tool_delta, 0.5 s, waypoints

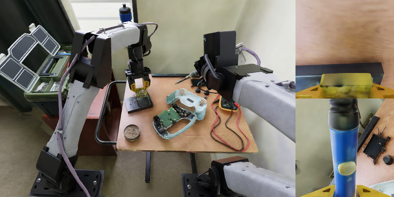R 199 353 431, 21 53 82, 52 65 -55, 15. L -45 512 487, 6 95 -29, 97 2 26, 35. Camera 559, -1 77 64, 100 2 0

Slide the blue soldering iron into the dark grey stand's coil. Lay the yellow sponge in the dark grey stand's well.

R500501500500499500485 L484503506500495499489
